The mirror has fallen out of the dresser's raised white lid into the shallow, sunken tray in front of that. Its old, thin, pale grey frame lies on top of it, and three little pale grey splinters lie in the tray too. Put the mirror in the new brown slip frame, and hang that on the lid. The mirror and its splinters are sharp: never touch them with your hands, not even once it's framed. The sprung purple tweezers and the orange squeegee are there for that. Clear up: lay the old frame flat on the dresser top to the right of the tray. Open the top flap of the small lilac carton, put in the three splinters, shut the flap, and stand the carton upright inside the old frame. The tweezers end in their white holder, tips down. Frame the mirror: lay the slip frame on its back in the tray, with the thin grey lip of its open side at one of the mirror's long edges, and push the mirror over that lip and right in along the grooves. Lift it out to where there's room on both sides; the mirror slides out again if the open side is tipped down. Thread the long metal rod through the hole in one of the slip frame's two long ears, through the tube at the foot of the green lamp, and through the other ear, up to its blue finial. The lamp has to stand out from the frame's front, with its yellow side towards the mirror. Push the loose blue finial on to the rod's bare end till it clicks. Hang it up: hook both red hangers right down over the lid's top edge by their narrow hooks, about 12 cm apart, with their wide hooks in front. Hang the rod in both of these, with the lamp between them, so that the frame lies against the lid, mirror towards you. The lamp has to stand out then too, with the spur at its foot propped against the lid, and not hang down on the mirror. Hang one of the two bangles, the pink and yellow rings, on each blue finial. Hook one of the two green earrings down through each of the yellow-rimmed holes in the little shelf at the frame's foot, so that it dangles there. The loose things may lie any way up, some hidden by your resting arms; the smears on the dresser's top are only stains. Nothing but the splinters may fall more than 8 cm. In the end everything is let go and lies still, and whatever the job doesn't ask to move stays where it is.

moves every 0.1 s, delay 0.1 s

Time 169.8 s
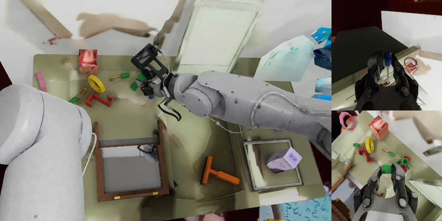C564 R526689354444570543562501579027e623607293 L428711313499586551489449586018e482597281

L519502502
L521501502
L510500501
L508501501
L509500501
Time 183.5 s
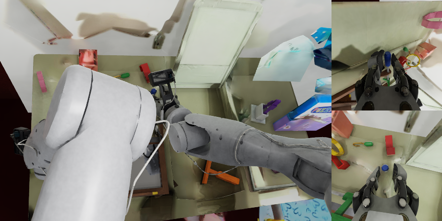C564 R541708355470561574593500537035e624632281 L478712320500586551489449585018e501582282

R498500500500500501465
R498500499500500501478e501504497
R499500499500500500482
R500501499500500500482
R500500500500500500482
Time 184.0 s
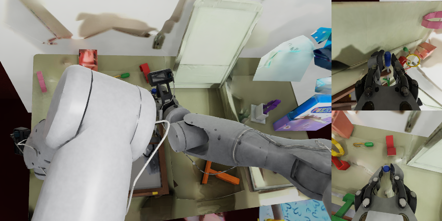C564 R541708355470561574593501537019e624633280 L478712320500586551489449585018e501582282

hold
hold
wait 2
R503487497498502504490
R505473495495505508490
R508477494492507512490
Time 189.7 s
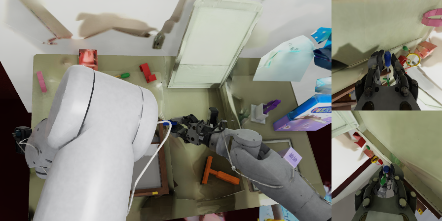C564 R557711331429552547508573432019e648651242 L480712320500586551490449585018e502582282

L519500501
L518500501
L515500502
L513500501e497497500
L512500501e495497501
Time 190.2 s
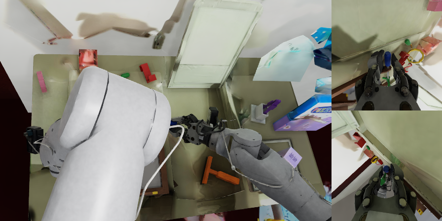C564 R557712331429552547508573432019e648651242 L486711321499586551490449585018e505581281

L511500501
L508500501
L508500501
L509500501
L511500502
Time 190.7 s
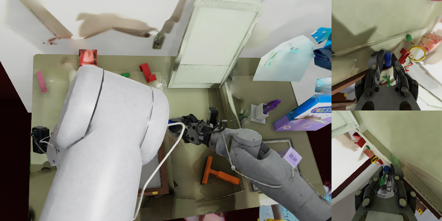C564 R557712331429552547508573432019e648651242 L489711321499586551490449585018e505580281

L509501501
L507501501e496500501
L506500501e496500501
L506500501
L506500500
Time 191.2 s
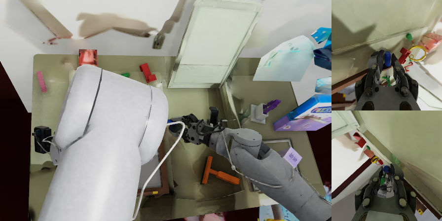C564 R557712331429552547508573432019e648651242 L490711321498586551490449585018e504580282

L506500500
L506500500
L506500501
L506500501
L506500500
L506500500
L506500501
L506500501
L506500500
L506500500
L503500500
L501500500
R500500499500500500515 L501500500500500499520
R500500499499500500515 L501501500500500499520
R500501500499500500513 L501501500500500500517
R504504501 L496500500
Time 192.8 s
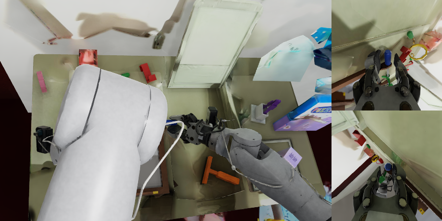C564 R556710331428552547508573432033e647651242 L491711322501586551489449585037e504580282

R504503501 L496500499
R503502501 L496500499
R503502501 L496501499
R516491491 L497484490
R529480482 L497468481
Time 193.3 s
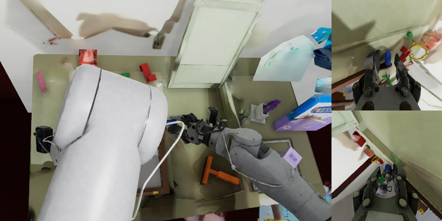C564 R558709330429552547508572431033e649649242 L491710320500586551489449586037e503577281

R525474487505497494500 L501467489499494495500
R515474496509493488500 L504476499498488490500
R501475506511490487508 L505486510498486488516
R495480512511490487508 L505494514497486488516
R491486514511491487505 L505498517497485488519
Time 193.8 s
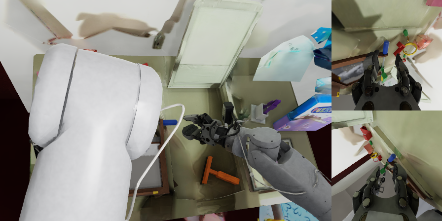C564 R564699329433558546528578444040e658644242 L492700318504588547467457584051e498567280

R490490514511491487500 L504498517497485489510
R488494514511490487500 L505498517497485489514
R488496514511490487500 L505499517498485489509e475502500
R489498514511490486500e489500518 L505499516497485488514e475504500
R489498513511490487500e489500517 L505500515496485488509
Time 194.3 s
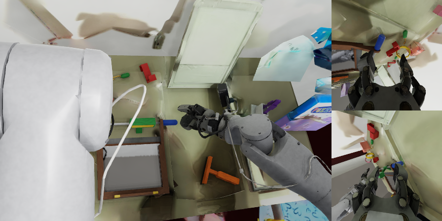C564 R560697336441565548556576467040e654642252 L495700326510589544438471573071e487567280

R488497513511491488500 L504499517497485488511
R489498513510491487500 L505500516497485488507
R489498513510490486500 L504500515497485489500
R489498514511490486500 L505499515497485489500
R489498514511490486500 L505500515497485488500
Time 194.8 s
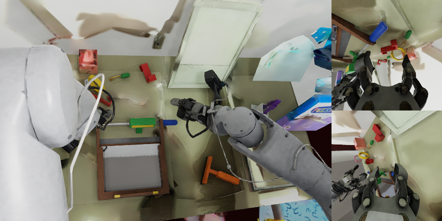C564 R556697342449568552576564492040e649640261 L497700333517589542417490555082e479570280

R489499513511490487500 L505500516497486488500
R489498513511490487500 L502500509498492493500
R489499513510490486500 L500500504500497498500
R489498513510490486500
R489498514511490486500
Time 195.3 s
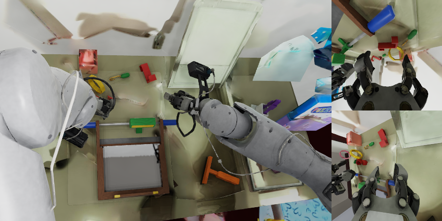C564 R551697349456569557589543517040e644636270 L498700337521588542410500545082e475572279

R490500513511491486500
R490501513511491486500
R490503512510491487500
R491504511508492489500
R492504508506493492500
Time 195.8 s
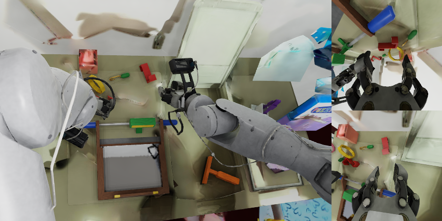C564 R547698355463567564592517536040e637632277 L498700337521588542410500544082e475572279

R494503506505495494500e490501503
R495504505505496494500e491503502
R495505503504496495500
R495506503503496495500
R496504505504497494500
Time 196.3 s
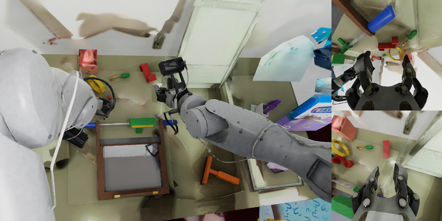C564 R545700358464565567590504544040e633632279 L498700337521588542410500544082e475572279

R496502504503498496500
R496501500
hold
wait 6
R496507508 L503510506497501501500
R493513514499499500500 L506518510495502502500
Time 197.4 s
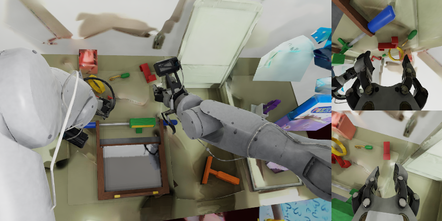C564 R544701359465565568589500546040e630632280 L498701338520589541410500544082e475574280

R494512512 L507517510496502501500
R495509510 L506514507
R495508509 L504513506498500501500
R496508507 L504513504
R497507504 L504509504
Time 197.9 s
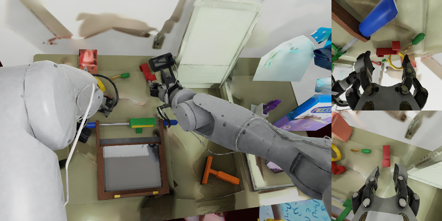C564 R541706365465565567588499547040e623633281 L501708342519591536411501545082e478581281

R497506503 L502507502
R497506503 L503507502
R497506504 L503507502
R498506503 L503507502
R498505503 L502507502
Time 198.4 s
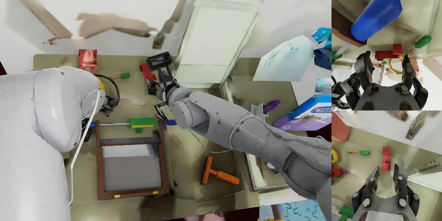C564 R540708367465565567588499547040e620633281 L501711344519591536411501545082e480586282

R498504502 L502505501
R498503501499500501460 L502503500499501500460
R499502500499500501460 L502501500499501500460
R500501499499501500473 L501500500500501500460
R500501499500501500476 L501500499500501500460
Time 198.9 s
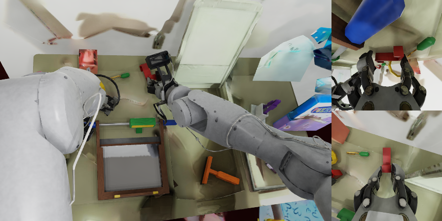C564 R540709368465565567589500546025e618634281 L502713344519591536411501546072e480587282

R500501499500500501476 L501500499500500500460
R500501499500500501476
hold
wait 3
R502482499 L500486500
R502463498 L500471500
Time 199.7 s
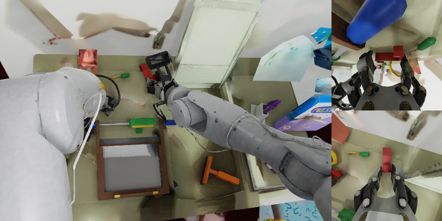C564 R540708367466566567589500546025e620632281 L502712343520592535411501546072e480585282

R503447495502500501490 L499463503499495500490
R506442493504500501490 L499465503497491500490
R507449491504500501490 L501478501496489499490
R507455493504500501490e523492497 L500488502497488499490
R506460493504500501490e519495496 L500495499496488499490
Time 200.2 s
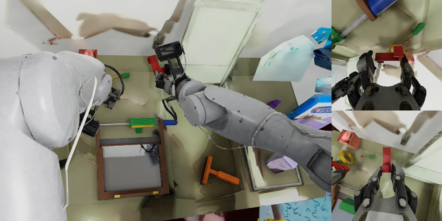C564 R543685363466563569589499545025e632626283 L502699343515593533405503532072e479575281

R506462492504501502490 L500496500496488499490
R506463491503501501490 L500496501496488499490
R506460493504500501490 L500497502496488499490
R507459494505500501490 L500497501496487499490
R509460494505501501490 L500498501496487499490
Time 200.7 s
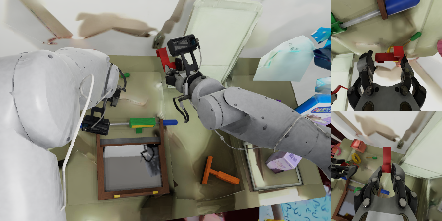C564 R547668358466559573590499543025e641622282 L502698343509596528401506510072e479575281

R509460494504501502490e514496495 L501498500496488499490
R513461497506502502490e516501491 L500498501496488499490
R518465498508503503490 L501498501496488499490
R520469498509503503490 L501498501496488500490
R525472502511503503490 L501498500496487499490e496506500
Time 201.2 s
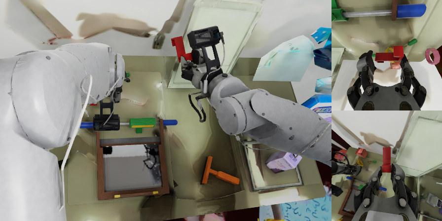C564 R554650356467550580592498539025e649621278 L502697342504598522401507487072e479576281

R529475506512504504490 L502498500496487499490e495507500
R529481506511505503490e517512479 L501498500496488499490
R530484507512505503490e515516476 L502498501496487499490
R531488508512505505490 L501498501496486499490
R528492507510504503490 L501498500497489498490
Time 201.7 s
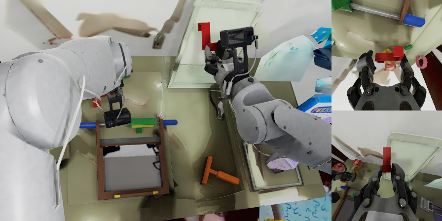C564 R568639360470528591595497532025e657624269 L503696342501599514407506464072e479579281

R528492507510504503490 L501498500496488498490
R530488509512505504490e509514477 L500498500495486498490
R527491508510505503490e506514479 L501498502497488499490
R528495512510505503490 L502499501497488498490
R530494516512504504490 L503499500497487498490
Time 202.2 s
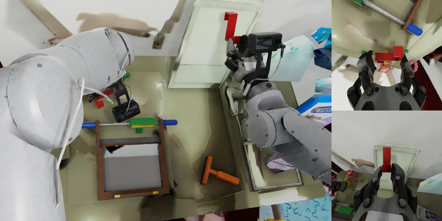C564 R581634364476508597597498525025e661629260 L503695342501600507417505444072e479581281

R529496516510505503490 L501498501498488498490
R525502520508505502490 L501498501498489498490
R521503527509504503490e487518496 L501498501497488497490
R521505529509504504490e483520499 L502499501497487497490
R518508531507503503490 L501499502498487497490
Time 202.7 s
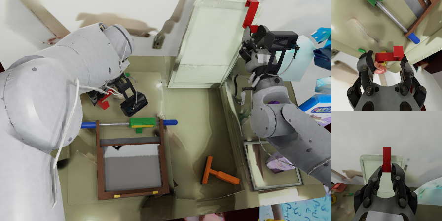C564 R593633375483490598598500518025e659634257 L505694341504600502431505427072e479583282

R514510533506503502490 L502499501498488497490
R512508531505503502490 L501499501498489497490e503498500
R506504521504502502490 L500499502499492498490e506496501
R502500510 L499498503500489498490
R498498503 L502497502499484496490
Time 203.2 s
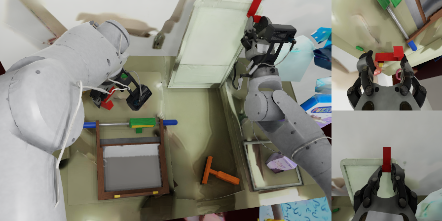C564 R598638387486483598599501514025e652639260 L506694342509600501447506415072e478584281

R498497501 L504498500498482494490
R499496501 L506499500498482493490
R499496501 L506499499498482493490e494497499
R499497501 L506498499499482493490e494495498
R499498500 L503498500499482494490
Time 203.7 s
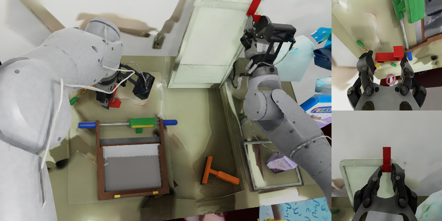C564 R598637387486483598599502514025e651639260 L510693341521598503478507403072e474584281

L503498500499481494490
L505498501499481494490
L506497500499482493490
L506497501499482493490
L505497500499482493490
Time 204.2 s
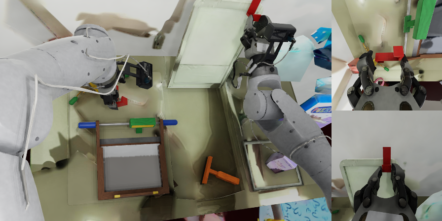C564 R598637387486482597599501514025e651639260 L512693342530595509512506401072e469583279

L506498500499482493490
L505498500499482493490
L506498500499482493490
L506498499498482493490
L504499498499489496490e487506495
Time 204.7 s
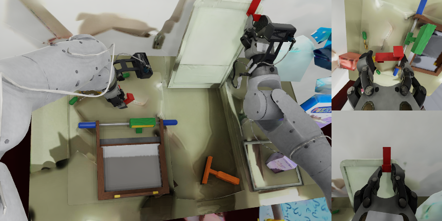C564 R598637387486482597599502514025e651639260 L515691342537591519544501410072e464583277

L500500499500497499490e492505497
hold
hold
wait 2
R499503501499500500490 L512493498502498498490
R499506501498499499490 L526486494504496496490
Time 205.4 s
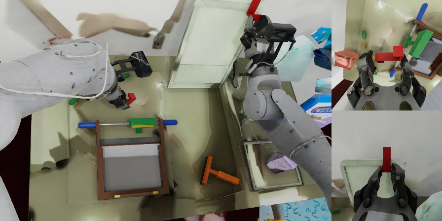C564 R598637387486482597599502514025e651639260 L516691342538590522548501412072e461584276

R499507501 L534482491504496494490
R500508500 L535486490504495494490
R501509499 L535491490504495494490
R500510498 L536493489504496494490e498509500
R499512498 L536497489504496494490e500514501
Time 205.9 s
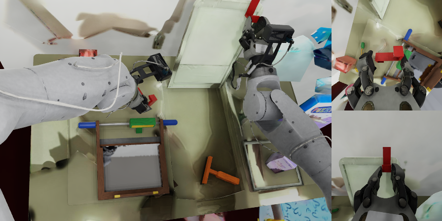C564 R598639387485483598599501515025e651639260 L533685338543584533556504417072e461583276

R499511498 L537499488503495494490
R499510497 L537500488503496494490
R500510497 L539500487504496494490
R500510497 L538501487504495494490
R500510497 L538501486504496494490e510522503
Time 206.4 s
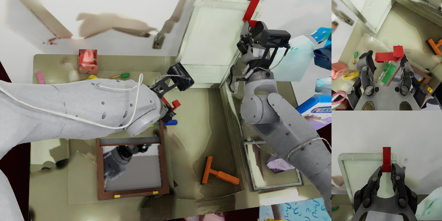C564 R598643386485483598599501515025e651640259 L551684334548576544564504423072e464590277

R499507498 L537501488504496494490e511525502
R499505499 L538502487503495494490
R499503500 L538502487503496494490
R500503500 L537508487504496494490
R500502500 L534514489504495495490
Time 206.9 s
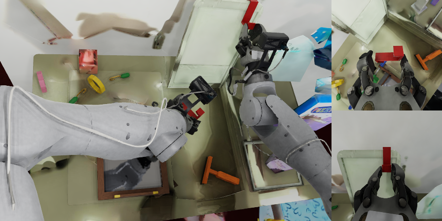C564 R598644385485484598599501515025e651640259 L568685330550567555571504430072e472602278

L532517489503496495490
L527522491502497496490e520535493
L522529493502497497490e520538489
L519533493501497497490
L517533493502497497490
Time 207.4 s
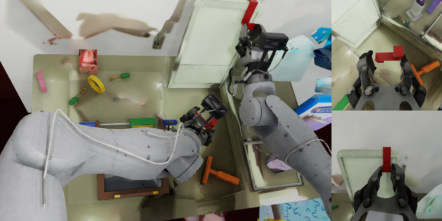C564 R598644385485484598599501515025e651641259 L581696327551560561575503434071e482617275

L514532495502498498490
L511530494501498499490
L508523496
L505518497
L503515499
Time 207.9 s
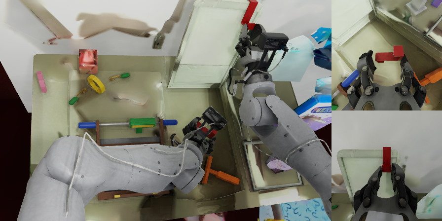C564 R598644385485484598599501515025e651641259 L586709325551557564577502437071e491627270

L502513499
L502509498
L501507499e502508494
L501507500e501508494
L499508499
